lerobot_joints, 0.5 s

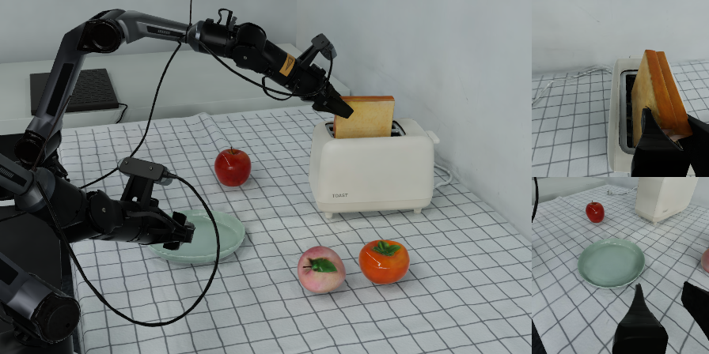R joints 33 56 -9 -35 -19 29, 202 -120 121, 62 63 -48, 71 -70 0, 46. L joints -22 117 -103 26 28 -33, 566 116 207, 81 -10 -58, -13 -99 -1, 24. Camera 57 -1194 679, 24 88 -40, 96 -26 0
{"right_j1.pos": 32.6, "right_j2.pos": 56.1, "right_j3.pos": -9.0, "right_j4.pos": -35.1, "right_j5.pos": -18.7, "right_j6.pos": 28.9, "right_grip.pos": 47, "left_j1.pos": -22.1, "left_j2.pos": 116.6, "left_j3.pos": -103.5, "left_j4.pos": 26.2, "left_j5.pos": 28.5, "left_j6.pos": -32.9, "left_grip.pos": 24}

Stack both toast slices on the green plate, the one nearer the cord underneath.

{"right_j1.pos": 32.6, "right_j2.pos": 56.1, "right_j3.pos": -9.0, "right_j4.pos": -35.1, "right_j5.pos": -18.8, "right_j6.pos": 28.9, "right_grip.pos": 47, "left_j1.pos": -22.2, "left_j2.pos": 116.3, "left_j3.pos": -116.7, "left_j4.pos": 19.3, "left_j5.pos": 38.9, "left_j6.pos": -24.0, "left_grip.pos": 23}
